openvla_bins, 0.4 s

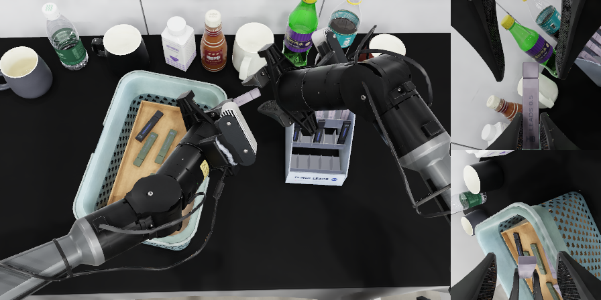R 53 -88 674, -54 -6 84, 50 78 38, 44. L 6 -64 682, 40 -61 68, 48 78 41, 12. Camera 856, 1 -41 -91

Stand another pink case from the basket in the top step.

128 128 129 128 128 129 20 128 128 127 128 128 128 18
